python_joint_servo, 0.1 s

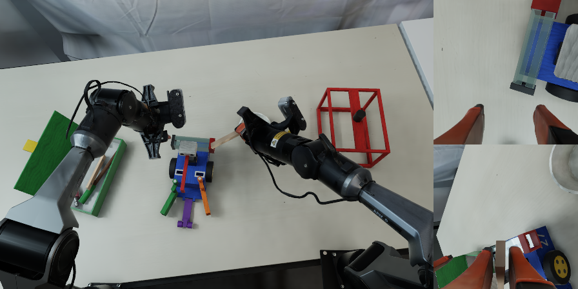R joints 31 81 -45 27 12 56, 320 -80 189, 61 45 -65, -47 -45 -76, 6. L joints -15 103 -82 -12 57 75, 364 104 167, 23 -24 -94, -97 0 -24, 36. Camera 9 -5 867, 39 -1 -92, -12 -99 -4
right.servo_j([0.534, 1.413, -0.794, 0.469, 0.210, 0.983])
right.gripper.move(0.006)
left.servo_j([-0.258, 1.793, -1.430, -0.205, 0.998, 1.306])
left.gripper.move(0.036)

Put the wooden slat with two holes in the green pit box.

right.servo_j([0.410, 1.545, -0.862, 0.924, 0.365, 0.742])
right.gripper.move(0.000)
left.servo_j([-0.501, 1.751, -1.461, 0.069, 0.931, 0.898])
